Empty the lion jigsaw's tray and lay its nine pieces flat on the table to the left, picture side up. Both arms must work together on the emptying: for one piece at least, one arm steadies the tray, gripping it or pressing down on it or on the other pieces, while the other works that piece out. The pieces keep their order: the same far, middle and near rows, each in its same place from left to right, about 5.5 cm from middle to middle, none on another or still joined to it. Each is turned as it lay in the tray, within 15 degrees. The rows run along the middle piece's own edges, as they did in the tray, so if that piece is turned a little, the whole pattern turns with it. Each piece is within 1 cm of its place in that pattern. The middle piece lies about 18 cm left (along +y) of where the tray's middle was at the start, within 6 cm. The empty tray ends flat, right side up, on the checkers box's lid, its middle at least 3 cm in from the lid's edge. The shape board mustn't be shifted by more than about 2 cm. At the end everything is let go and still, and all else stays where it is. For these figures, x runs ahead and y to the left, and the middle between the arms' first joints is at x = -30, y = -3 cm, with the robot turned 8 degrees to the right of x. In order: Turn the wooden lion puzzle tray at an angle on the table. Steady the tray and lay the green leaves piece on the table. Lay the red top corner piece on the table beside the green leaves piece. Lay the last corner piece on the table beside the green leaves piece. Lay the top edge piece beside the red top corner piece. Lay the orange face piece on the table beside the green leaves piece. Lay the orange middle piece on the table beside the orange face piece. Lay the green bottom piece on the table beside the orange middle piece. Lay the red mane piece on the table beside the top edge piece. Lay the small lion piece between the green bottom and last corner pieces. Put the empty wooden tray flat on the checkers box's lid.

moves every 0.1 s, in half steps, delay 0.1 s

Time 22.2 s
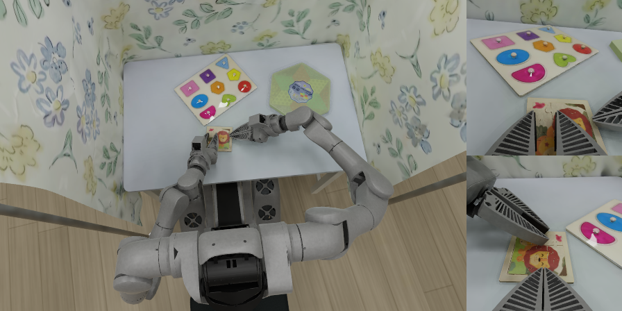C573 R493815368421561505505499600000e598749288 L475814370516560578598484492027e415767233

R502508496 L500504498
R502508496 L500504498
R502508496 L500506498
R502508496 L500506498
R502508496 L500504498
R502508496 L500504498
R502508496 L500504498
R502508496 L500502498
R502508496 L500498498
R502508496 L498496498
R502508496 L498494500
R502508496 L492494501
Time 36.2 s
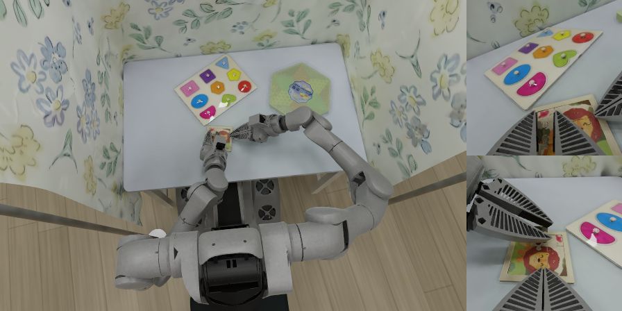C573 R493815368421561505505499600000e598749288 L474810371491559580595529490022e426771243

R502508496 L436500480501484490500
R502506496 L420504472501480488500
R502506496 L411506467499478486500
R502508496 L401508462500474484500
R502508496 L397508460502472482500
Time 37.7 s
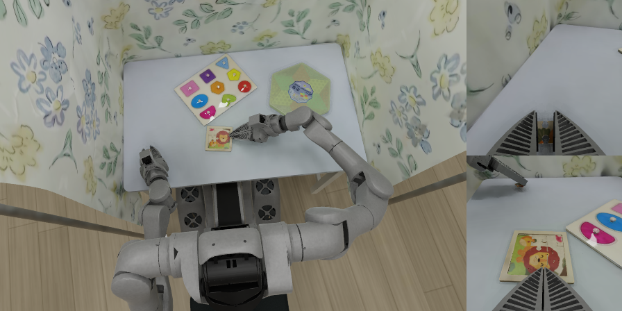C573 R493815368421561505505499600000e598749288 L408813353464561570589501545022e427763211

R502508496 L508516501
R502508496 L506512501
R502506496 L506508501
R502506496 L508504501
R502508496 L506502501
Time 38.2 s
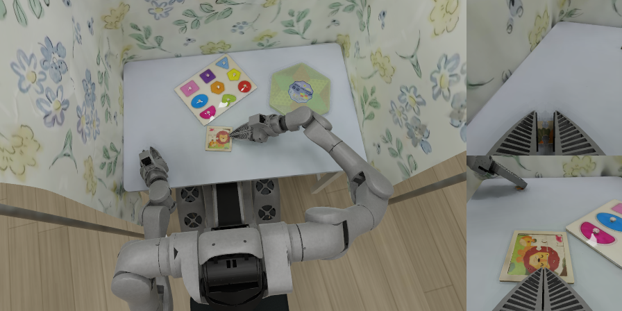C573 R493815368421561505505499600000e598749288 L408815353464562570589500545022e427763210

R502508496 L506504501
R502506496 L506504501
R502506496 L506502501
R502508496 L506502501
R502508496 L506502501
R502506496
R502506496
R502508496
R502508496 L500500500500500500514
R502506496 L500500500500500500509
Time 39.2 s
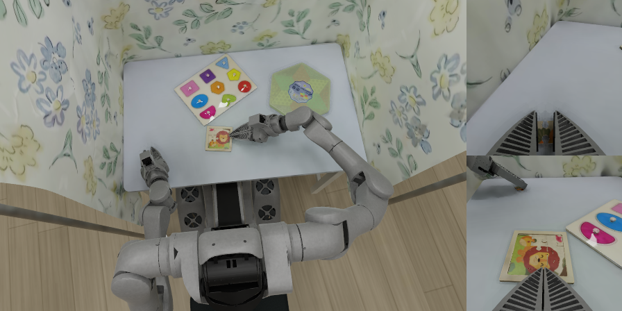C573 R493815368421561505505499600000e598749288 L408815353465562570589500545024e427763210

R502506496
R502508496
R502508496
R502506496
R502506496 L500494500
R502508496 L500490500
R502508496 L498484500500500500507
R502506496 L496482500500500502507
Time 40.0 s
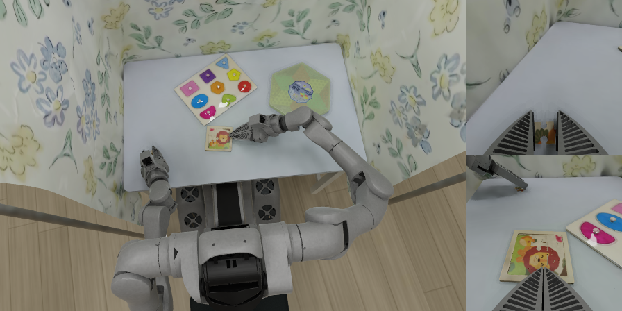C573 R493815368421561505505499600000e598749288 L409814353465562570589499545032e427763210

R502506496 L504484504500502502505
R502508496 L517486508500504502500
R502508496 L543488514500510500500
R502506496 L558490520502514500500
R502506496 L578490526502518502500
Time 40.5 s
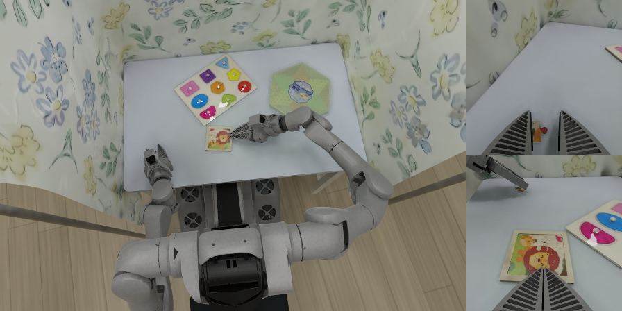C573 R493815368421561505505499600000e598749288 L416812355469562572592499540038e427764212

R502508496 L587488531502520502500
R502508496 L595492531500522504500
R502506496 L599494534500524504500
R502506496 L601494536500526504500e481514554
R502508496 L603494536502526504500e482514559
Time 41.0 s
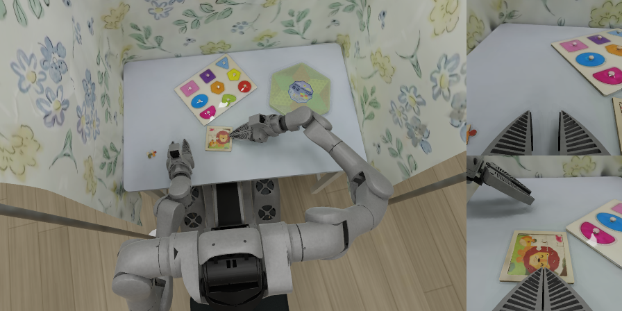C573 R493815368421561505505499600000e598749288 L443811362485562577598499520038e425766220

R502508496 L597496536502524502500
R502506496 L591496533502522502500
R502506496 L579496532502518502500
R502508496 L566498528502516502500
R502508496 L542498522502512502500
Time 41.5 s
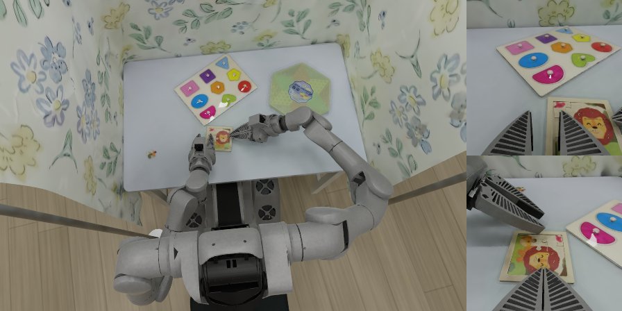C573 R493815368421561505505499600000e598749288 L469812368501562578600498500038e424769232

R502506496 L525498516502508504500
R502506496 L507498511
R502508496 L497498508
R502508496 L493498505
R502506496 L494498503
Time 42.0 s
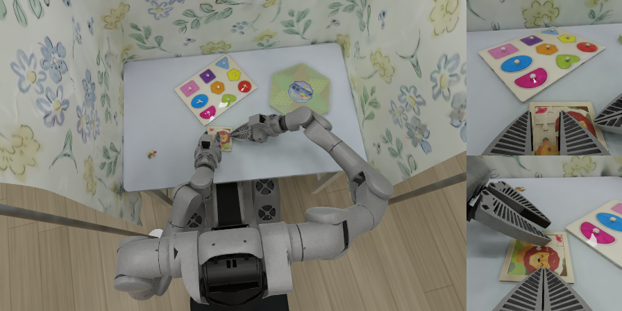C573 R493815368421561505505499600000e598749288 L475812370505562579600499495038e424770236

R502506496 L494498503
R502508496 L494498503
R502508496 L496498502
R502506496
R502506496
R502508496
R502508496 L500504500500490498475
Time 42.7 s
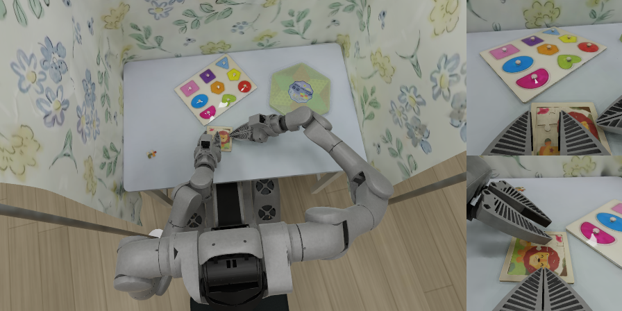C573 R493815368421561505505499600000e598749288 L474812371504562579600500495038e425770237

R502506496 L502510500498484498475
R502506496 L506508499498488498490
R502508496 L504508498
R502508496 L500510498
R502506496 L498512498
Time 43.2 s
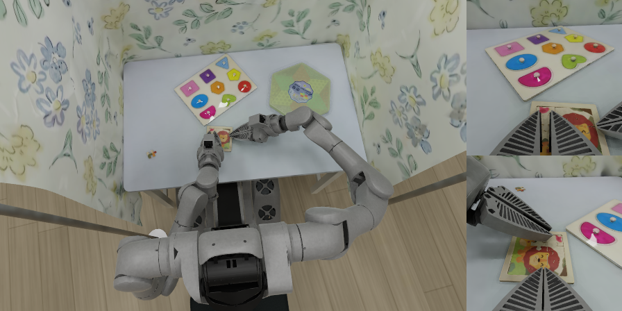C573 R493815368421561505505499600000e598749288 L474813371498562579600500502012e429771237

R502506496 L500512498
R502508496 L500510498
R502508496 L500510498
R502506496 L500506498
R502506496 L500504496
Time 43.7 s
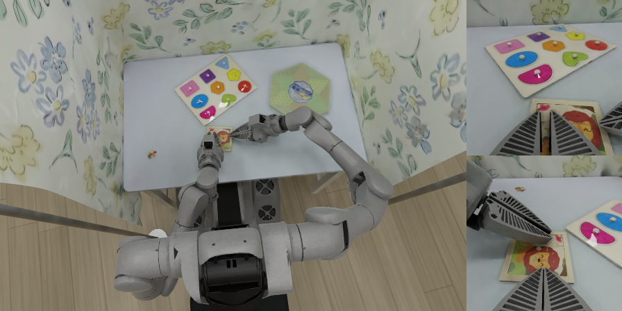C573 R493815368421561505505499600000e598749288 L474815371498562579600500502012e429771236

R502508496 L500502496
R502508496 L502502498
R502506496
R502506496
R502508496
R502508496
R502506496
R502506496
R502508496 L502502498500500500495
R502508496 L502502498500500500495
R502506496 L500502500500500500495
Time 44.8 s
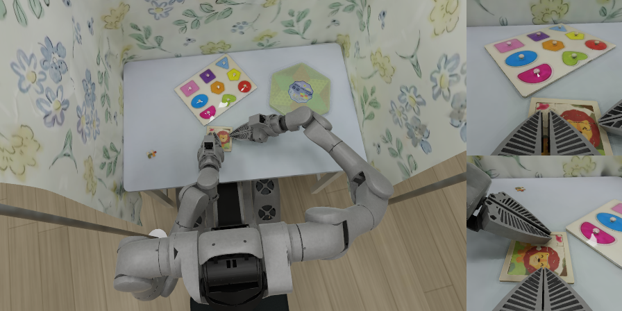C573 R493815368421561505505499600000e598749288 L475815371498562579600499503004e429771236

R502506496
R502508496
R502508496
R502506496 L498500500500500500507
R502506496 L498494500
R502508496 L498488500
R502508496 L498480500
R502506496 L498472502
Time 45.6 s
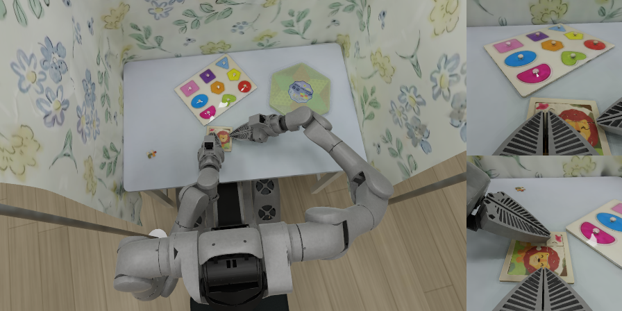C573 R493815368421561505505499600000e598749288 L475814370499562579600500502003e429771236

R502506496 L498478504
R502508496 L497488506
R502508496 L495492506
R502506496 L498494504
R502506496 L498494504
R502508496 L498494504
R502508496 L498494504
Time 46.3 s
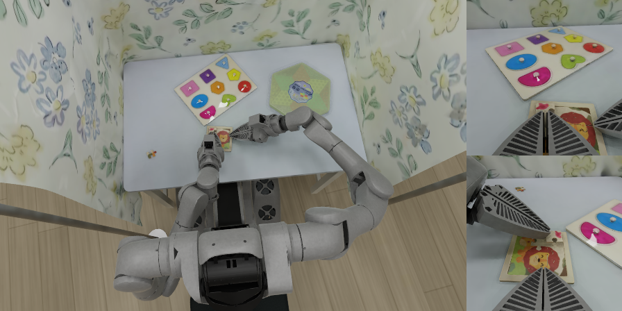C573 R493815368421561505505499600000e598749288 L475812370498562579600499502003e430771236

R502506496 L498496502
R502506496
R502508496
R502508496
R502506496 L488498499500498500500
R502506496 L476496496500494500500
R502508496 L453498489500490500500
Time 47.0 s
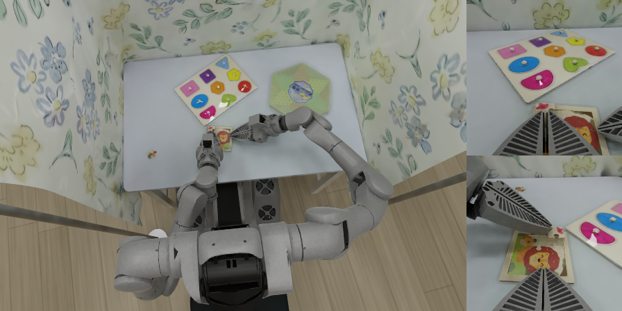C573 R493815368421561505505499600000e598749288 L472810371497561579600500504003e430771235

R502508496 L435502486498488500500
R502506496 L415502482498484500500
R504506496 L404504479500480500500
R502508496 L392506473500478500500
R502508496 L386506473500478500500
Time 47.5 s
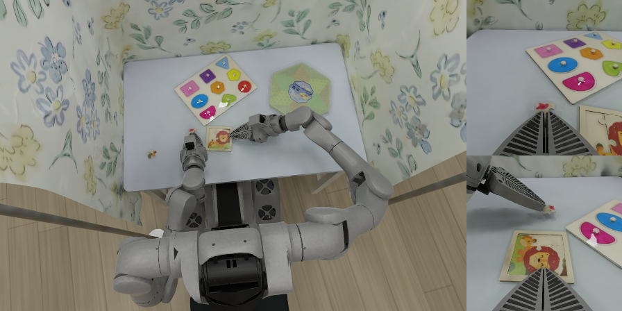C573 R493815368421561505505499600000e598749288 L449810368484561577598500520003e428769228

R502506496 L386506475498478500500
R502506496 L388508477498478498500
R502508496 L394508478500478498500
R502508496 L400510478500480498500
R502506496 L417510482500482498500
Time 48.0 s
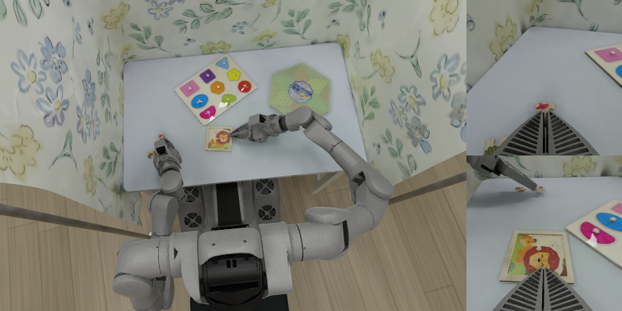C573 R493815368421561505505499600000e598749288 L421811363470562573593500538003e426767221

R504506496 L427510485500484498500
R502508496 L451514489500490498500
R502508496 L469516491500494500500
R502506496 L488518495
R502506496 L496518498
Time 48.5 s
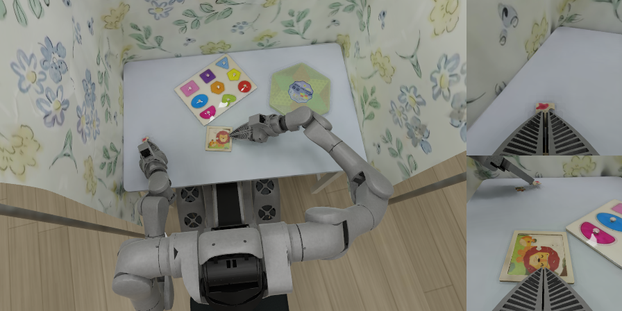C573 R493815368421561505505499600000e598749288 L407813360463561570588500547003e427766218

R502508496 L498514498
R502508496 L500512496
R502506496 L500508498
R504506496 L502506498
R502508496
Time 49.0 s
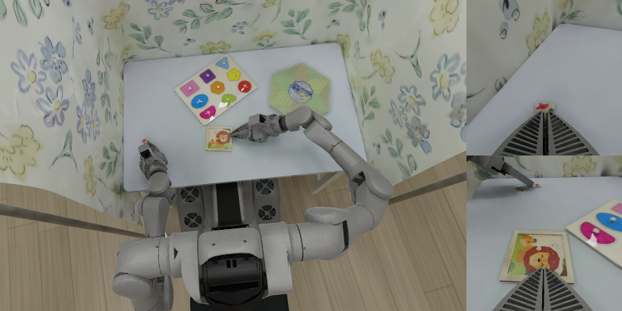C573 R493815368421561505505499600000e598749288 L406815360463562570588499547003e426766218

R502508496
R502506496
R502506496
R502508496
R502508496
R504506496
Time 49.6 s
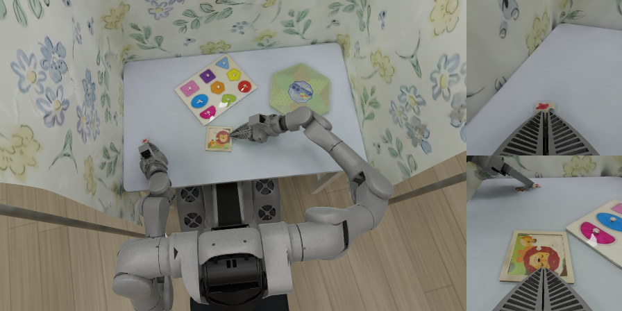C573 R493815368421561505505499600000e598749288 L406816360463561570588500547003e426766218

R504506496 L500500500500500500514
R502508496 L500500500500500500509
R502508496
R502506496
R502506496
R502508496
R502508496 L500494500
R502506496 L500490500
R504506496 L500484500500500500526
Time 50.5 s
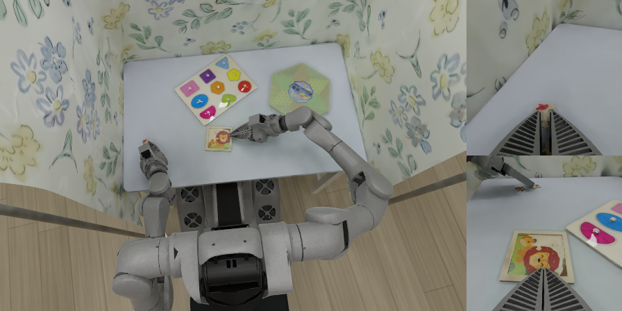C573 R493815368421561505505499600000e598749288 L406815360463561570588500547012e426766218

R502508496 L498482500500500500526
R502508496 L510484503500502498515
R502506496 L522488504500504498500
R502506496 L548490507500510500500
R502508496 L569492509500516500500
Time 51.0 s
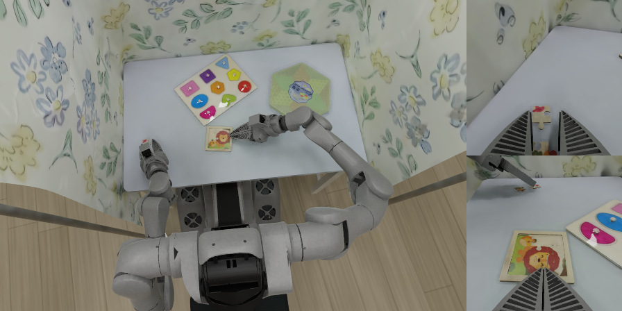C573 R493815368421561505505499600000e598749288 L412812361466562571590499544038e426766218

R502508496 L582492506500520500500
R504506496 L594494505500522500500
R504506496 L608496508500526502500
R502508496 L614498509500526502500
R502508496 L613496513500528502500
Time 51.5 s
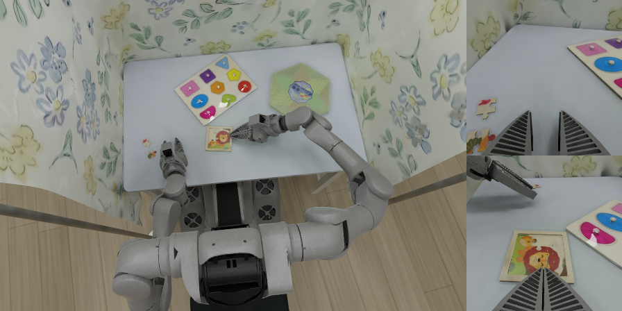C573 R493815368421561505505499600000e598749288 L435812362480562576596499526038e424766220

R502506496 L613496515500528500500
R502506496 L605498514500526502500
R502508496 L599498514500524502500
R502508496 L585498512500520502500
R502506496 L573498513502518500500e488506541
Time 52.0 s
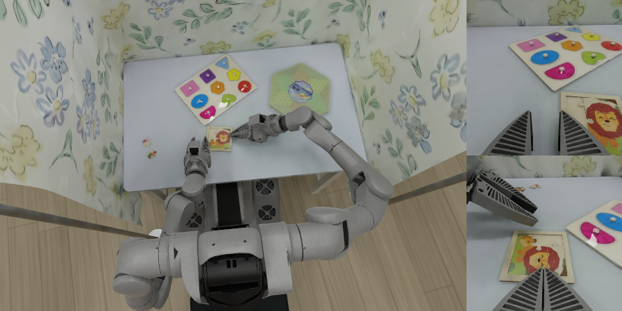C573 R493815368421561505505499600000e598749288 L464812364498562578600499504038e423768227

R504506496 L549500511502512500500e487504533
R502508496 L531500509502508500500
R502508496 L516498506
R502506496 L508498505
R502506496 L504498502
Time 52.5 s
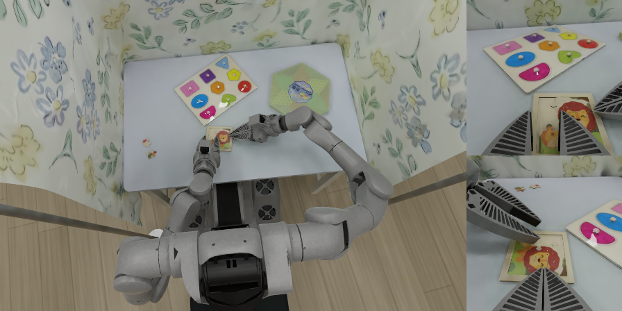C573 R493815368421561505505499600000e598749288 L473812366504561579600500495038e421769232

R502508496 L504498502
R502508496 L504498502
R504506496 L504498502
R504506496 L504498502
R502508496
R502508496
R502506496
R502506496 L504504498498500502474
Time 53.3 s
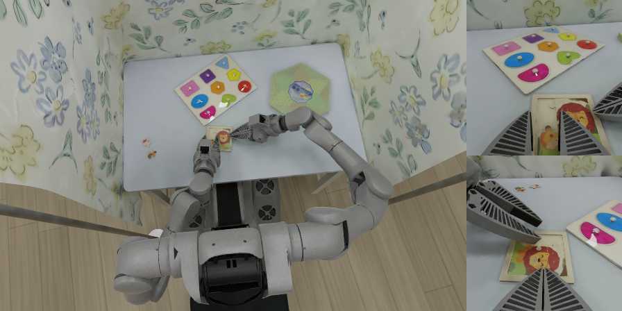C573 R493815368421561505505499600000e598749288 L474812366504561579600499495038e421769233

R502508496 L506508497498500502474
R502508496 L502508496498500502490
R504506496 L498508498
R504506496 L496510500
R502508496 L496510500
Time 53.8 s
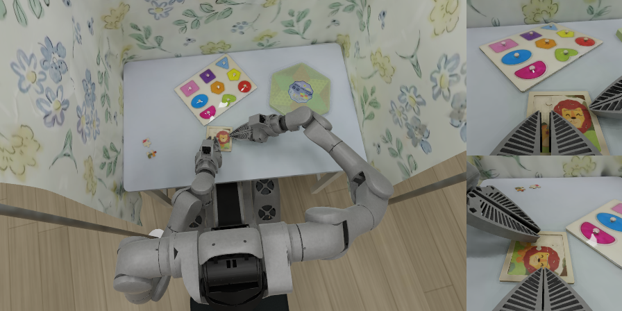C573 R493815368421561505505499600000e598749288 L475814366504562578600500495011e422769233

R502508496 L496510502
R502506496 L496508500
R502506496 L496508500
R502508496 L496504500
R504508496 L496502500
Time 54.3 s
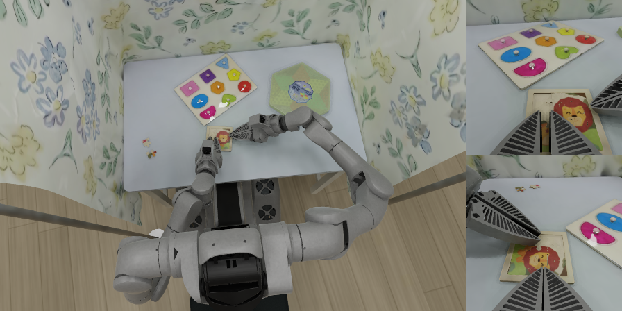C573 R493815368421561505505499600000e598749288 L475815366504562578600499495011e422769233

R504506496 L496502500
R502506496 L496502500
R502508496 L496502500
R502508496 L496502498
R502506496 L496502498
R504506496
R502508496
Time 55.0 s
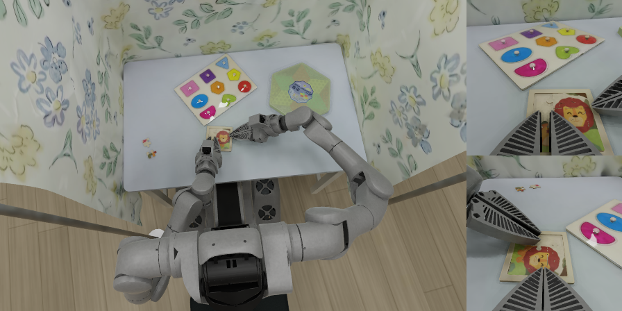C573 R493815368421561505505499600000e598749288 L475815366504562578600500495011e422769233

R502508496 L500502498
R502506496
R502506496 L500502498500500500495
R502508496 L500502498500500500495
R504508496 L500502500500500500495
R504506496
R502506496
R502508496
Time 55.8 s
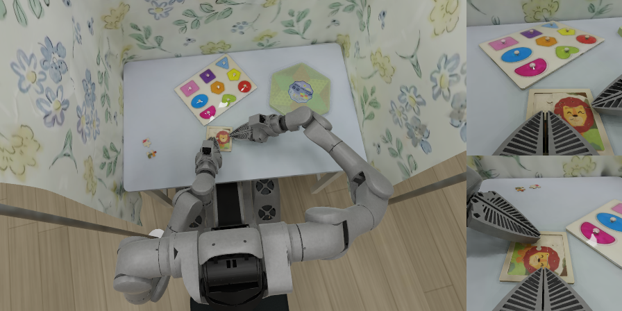C573 R493815368421561505505499600000e598749288 L475815366504562578600500495003e422769233

R502508496 L500496500500500500507
R502506496 L500490500
R504506496 L500480500
R504508496 L500470502
R504508498 L502478504
R504508498 L501486506
R504508498 L502492504
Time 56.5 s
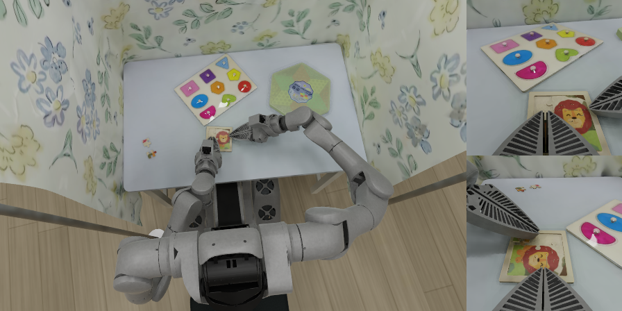C573 R493815368421561504505499600000e598749288 L475813365504563578600501495003e423769233

R504508498 L502492504
R504508498 L502492504
R504508498 L502492504
R504508498 L500494504
R504508498 L500496504
R504508498
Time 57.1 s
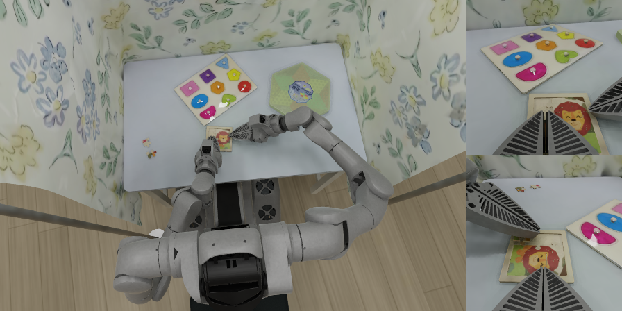C573 R493815368421561504505500600000e598749288 L475812366504562578600500495003e423769233

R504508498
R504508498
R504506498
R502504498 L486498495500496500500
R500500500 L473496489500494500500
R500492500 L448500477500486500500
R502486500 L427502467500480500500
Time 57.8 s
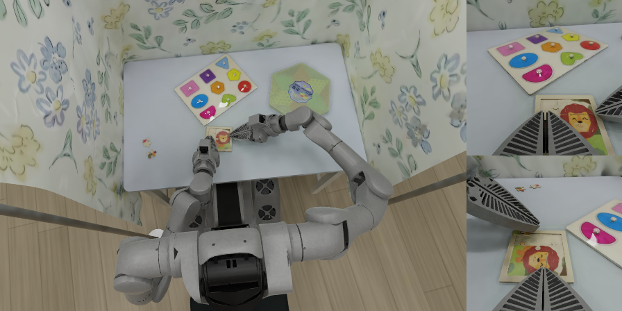C573 R493815368421562504505500600000e597749288 L471810365501562579600500499003e423769231

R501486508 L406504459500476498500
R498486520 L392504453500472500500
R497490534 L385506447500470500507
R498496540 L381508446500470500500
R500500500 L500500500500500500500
